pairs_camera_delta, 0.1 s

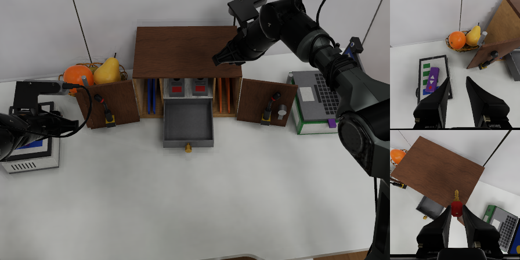R 93 -166 903, -26 13 96, 86 -42 29, 23. L -321 -23 896, 2 -15 99, 100 3 -1, 34. Camera 869, 0 -56 -83

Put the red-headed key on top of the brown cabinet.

R: position x=-33 y=+4 z=+26 rotation rx=-1.4 ry=-0.8 rz=-2.7 grip=-23 | L: position x=-65 y=+24 z=+13 rotation rx=-7.2 ry=+1.4 rz=+3.2 grip=+1
